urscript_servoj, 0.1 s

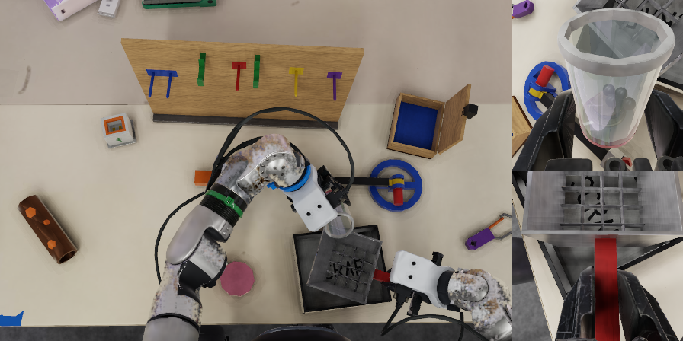R joints 34 -80 -16 -31 31 15 49, 160 -185 60, 20 58 -79, 95 -32 0, 15. L joints -70 6 -37 51 12 -38 -79, 271 -97 83, -30 -62 -73, -48 75 -44, 46. Camera 72 33 959, 29 0 -96, 0 -100 0
servoj([0.5900, -1.3911, -0.2773, -0.5487, 0.5371, 0.2551, 0.8499]) # right
rq_move(208) # right
servoj([-1.2201, 0.1128, -0.6423, 0.8912, 0.2065, -0.6645, -1.3760]) # left
rq_move(111) # left

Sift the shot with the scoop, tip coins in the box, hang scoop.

rq_move(255) # right
servoj([-1.2192, 0.1127, -0.6409, 0.8840, 0.2047, -0.6598, -1.3779]) # left
rq_move(252) # left
